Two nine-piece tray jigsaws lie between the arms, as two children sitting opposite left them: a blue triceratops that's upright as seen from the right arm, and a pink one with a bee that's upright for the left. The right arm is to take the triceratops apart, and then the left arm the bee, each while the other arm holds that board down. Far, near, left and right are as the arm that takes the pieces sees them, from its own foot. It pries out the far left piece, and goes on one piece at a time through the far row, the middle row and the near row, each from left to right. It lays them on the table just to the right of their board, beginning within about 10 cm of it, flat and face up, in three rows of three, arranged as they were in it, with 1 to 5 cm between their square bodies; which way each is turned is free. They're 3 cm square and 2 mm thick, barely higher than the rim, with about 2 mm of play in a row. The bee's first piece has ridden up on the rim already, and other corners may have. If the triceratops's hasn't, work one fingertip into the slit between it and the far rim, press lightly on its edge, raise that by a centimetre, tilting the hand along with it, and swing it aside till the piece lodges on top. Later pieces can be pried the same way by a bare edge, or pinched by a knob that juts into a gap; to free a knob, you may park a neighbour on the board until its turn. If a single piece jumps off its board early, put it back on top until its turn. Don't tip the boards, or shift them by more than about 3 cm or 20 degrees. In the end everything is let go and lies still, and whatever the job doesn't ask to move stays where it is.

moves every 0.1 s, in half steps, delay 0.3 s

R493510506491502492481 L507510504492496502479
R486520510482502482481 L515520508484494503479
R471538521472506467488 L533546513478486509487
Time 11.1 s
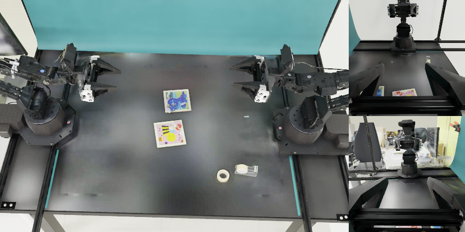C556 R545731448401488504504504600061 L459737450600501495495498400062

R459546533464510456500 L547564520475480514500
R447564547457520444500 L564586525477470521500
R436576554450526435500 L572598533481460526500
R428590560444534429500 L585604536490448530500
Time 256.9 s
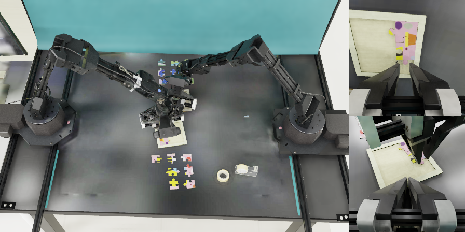C556 R499811457475541412404499527000 L490811449499600501403499476013

R507518504 L500494500
R507518504
R507518504
R507518504
R507518504
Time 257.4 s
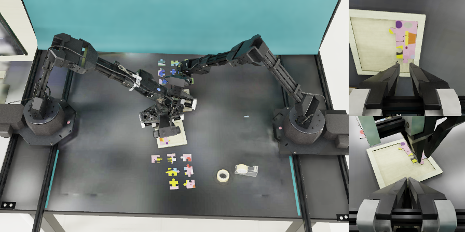C556 R499811457475541412404499527000 L490810449499600501403500476013

R507518504
R507518504 L503504503500506500500
R507518504 L504506505500510500500
R507518504 L502510508500508500500
R507518504 L500514506
R507518504 L497518505
R507518504 L492522502
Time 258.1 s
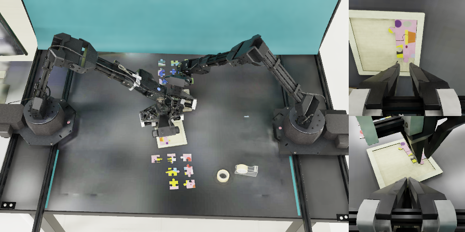C556 R499811457475541412404499527000 L491810450500600501402500480013

R507518504 L492524502
R507518504 L494522502
R507518504 L494522500
R507518504 L494520500
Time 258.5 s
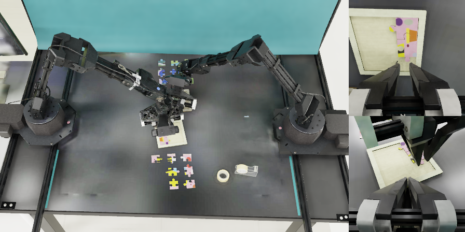C556 R499811457475541412404499527000 L491811450501600501402501481013

R507518504 L494520500
R507518504 L494518500
R507518504 L494518500
R507518504 L496514499
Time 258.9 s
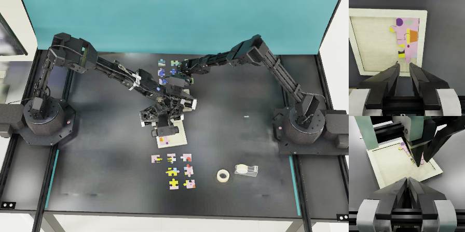C556 R499811457475541412404499527000 L491811450502600501402502481013

R507518504 L498508501
R507518504 L498504501
R507518504
R507518504
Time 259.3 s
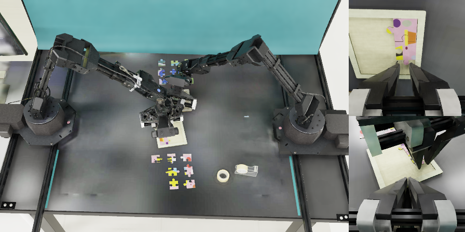C556 R499811457475541412404499527000 L490813450500600501402500481013

R507518504
R507518504
R507518504
R507518504 L500500494
R507518504 L503496489
R507518504 L504496491
R507518504 L502498491
R507518504 L502498491
R507518504 L502500491
R507518504 L502500491500500500487
R507518504 L502500491500500500487
R507518504 L500500492500500500495
R507518504 L500500492
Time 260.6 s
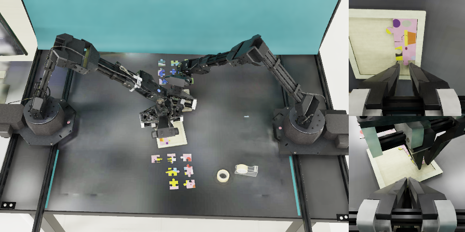C556 R499811457475541412404499527000 L490813450500600501402500481009

R507518504 L500500492
R507518504 L500500492
R507518504 L502496493
R507518504 L504494493499502498497
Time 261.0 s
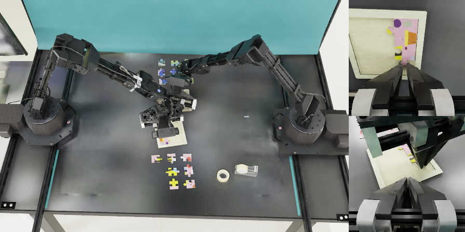C556 R499811457475541412404499527000 L490813450500600501402500480004

R507518504 L505490494
R507518504 L507486494499500496497
R507518504 L509480495498500494497
R507518504 L511474495500502492497
R507518504 L511474495500502492497
R507518504 L511474495500502492497
R507518504 L509476495498500492497
R507518504 L511474495500500492497
R507518504 L509476495498500494497
R507518504 L509476495498502494497
R507518504 L507482496
R507518504 L507488496
R507518504 L503494497
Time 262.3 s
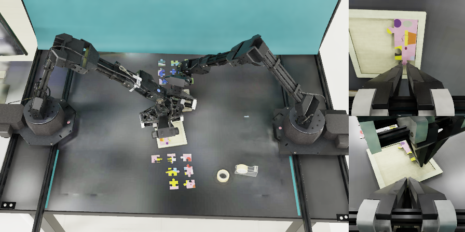C556 R499811457475541412404499527000 L490812450501600501402501480004

R507518504 L503498497
R507518504
R507518504
R507518504
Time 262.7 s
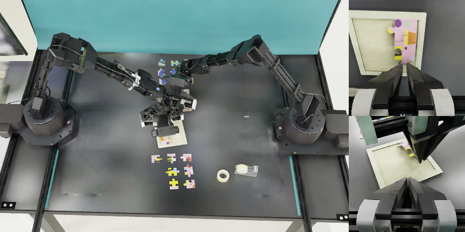C556 R499811457475541412404499527000 L491810450502600500402502480004

R507518504
R507518504
R507518504
R507518504
R507518504 L497484476501502504497
R507518504 L493466454500502508497
R507518504 L485468406500506506497
R508518506 L482476374501508502497
R507518504 L481492368502506499497
R507518504 L481504370502506499497
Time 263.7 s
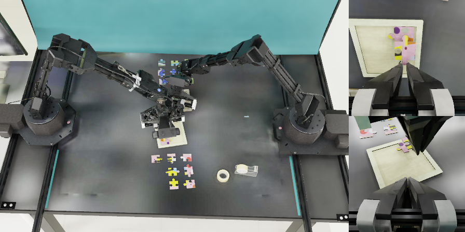C556 R499811457475541412404499527000 L491807444500600500402500482004

R507518504 L486520402
R507518504 L489538432502504501497
R507518504 L493544475
R507518504 L495544504
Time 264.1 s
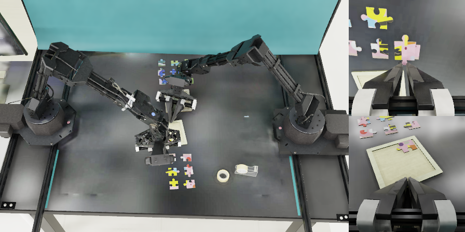C556 R499811457475541412404499527000 L488805418501600500401501488004

R506518507 L497536518503496503497
R508518506 L496532522504494505497
R507518504 L493526525504494505497
R507518504 L495522524504494505497
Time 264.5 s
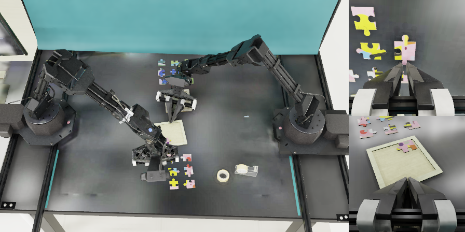C556 R499811457475541412404499527000 L486810409502600499400502491004

R507518504 L495518524504494505497
R507518504 L495516524504496505497
R507518504 L497516524503496503497
R507518504 L495516524503496503497
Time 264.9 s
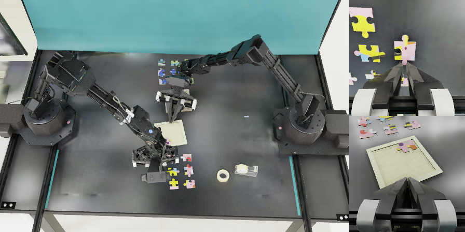C556 R499811457475541412404499527000 L486811409502600499400501491004

R507518504 L498512521503496503497
R507518504 L499508519
R507518504 L498504509
R507518504 L499502504
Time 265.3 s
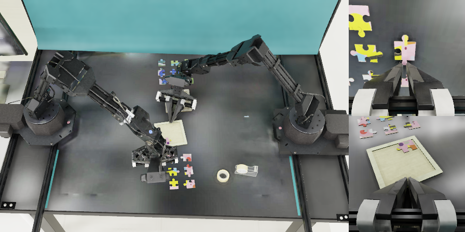C556 R499811457475541412404499527000 L486812410501600500400501491004

R507518504
R508518506
R507518504
R507518504
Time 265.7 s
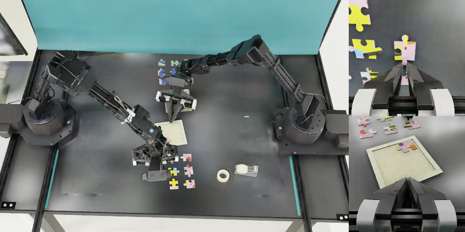C556 R499811457475541412404499527000 L486813412500600501401500489004

R507518504 L500500500500500500514
R507518504 L500500500500500500510
R507518504 L500500500500500500507
R507518504
R507518504
R508518506
R507518504 L506486498499500496500
